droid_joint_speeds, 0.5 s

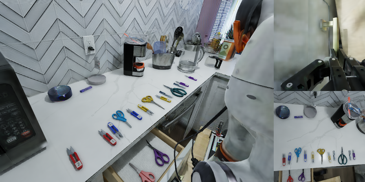R joints 37 8 37 -163 -55 132 50, 137 199 -143, 41 -45 -79, -86 11 -50, 11. Camera 152 512 478, 48 -70 -53, -81 -59 5

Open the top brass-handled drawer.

[0.01, 0.00, 0.00, 0.01, 0.01, -0.03, 0.01, 0.68]
